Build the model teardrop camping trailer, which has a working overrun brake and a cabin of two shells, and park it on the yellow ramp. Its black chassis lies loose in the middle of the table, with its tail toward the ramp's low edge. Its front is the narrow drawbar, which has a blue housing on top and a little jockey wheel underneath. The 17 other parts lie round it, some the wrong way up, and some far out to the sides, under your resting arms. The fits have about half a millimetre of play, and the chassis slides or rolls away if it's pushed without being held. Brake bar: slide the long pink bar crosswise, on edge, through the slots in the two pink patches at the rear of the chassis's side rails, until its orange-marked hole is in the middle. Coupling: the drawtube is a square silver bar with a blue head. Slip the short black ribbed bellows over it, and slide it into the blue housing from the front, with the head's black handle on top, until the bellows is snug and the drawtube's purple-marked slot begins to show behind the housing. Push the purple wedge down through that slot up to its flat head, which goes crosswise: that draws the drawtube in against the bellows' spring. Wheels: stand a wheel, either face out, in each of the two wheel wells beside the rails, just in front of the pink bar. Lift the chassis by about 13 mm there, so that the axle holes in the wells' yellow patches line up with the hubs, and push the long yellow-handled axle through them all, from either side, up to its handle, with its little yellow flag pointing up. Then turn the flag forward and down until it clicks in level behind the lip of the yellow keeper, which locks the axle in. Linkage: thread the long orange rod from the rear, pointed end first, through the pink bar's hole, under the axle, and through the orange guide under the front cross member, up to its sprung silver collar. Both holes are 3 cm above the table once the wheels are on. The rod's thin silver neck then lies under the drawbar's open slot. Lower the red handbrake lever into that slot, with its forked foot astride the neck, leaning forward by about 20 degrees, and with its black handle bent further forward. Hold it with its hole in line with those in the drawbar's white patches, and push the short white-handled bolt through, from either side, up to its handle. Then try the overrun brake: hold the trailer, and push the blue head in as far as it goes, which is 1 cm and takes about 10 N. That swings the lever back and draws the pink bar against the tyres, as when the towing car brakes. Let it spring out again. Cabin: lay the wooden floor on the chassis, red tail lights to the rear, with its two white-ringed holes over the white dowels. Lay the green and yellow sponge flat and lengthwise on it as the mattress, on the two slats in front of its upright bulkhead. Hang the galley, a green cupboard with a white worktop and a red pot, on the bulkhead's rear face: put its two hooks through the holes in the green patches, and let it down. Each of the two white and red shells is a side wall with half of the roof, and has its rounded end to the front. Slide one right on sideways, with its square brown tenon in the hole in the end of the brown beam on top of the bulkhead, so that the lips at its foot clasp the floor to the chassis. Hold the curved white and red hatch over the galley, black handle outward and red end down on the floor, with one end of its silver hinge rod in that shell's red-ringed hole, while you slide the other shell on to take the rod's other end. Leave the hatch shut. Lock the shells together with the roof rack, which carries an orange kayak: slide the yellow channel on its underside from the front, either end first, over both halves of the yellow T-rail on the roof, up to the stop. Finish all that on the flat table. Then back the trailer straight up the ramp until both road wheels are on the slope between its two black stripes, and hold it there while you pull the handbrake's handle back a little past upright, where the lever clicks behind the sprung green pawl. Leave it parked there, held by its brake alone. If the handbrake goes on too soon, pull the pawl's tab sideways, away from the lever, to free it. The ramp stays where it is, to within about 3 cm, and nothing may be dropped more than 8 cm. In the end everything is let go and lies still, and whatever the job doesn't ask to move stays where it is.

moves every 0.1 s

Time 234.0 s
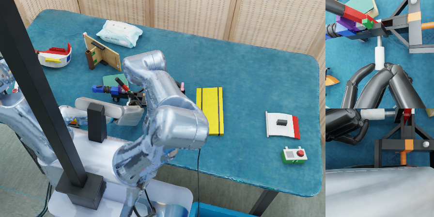C554 R490751437451587506512500599005e491652396 L467753433472578556592539491014e384678412

hold
R499501500
hold
hold
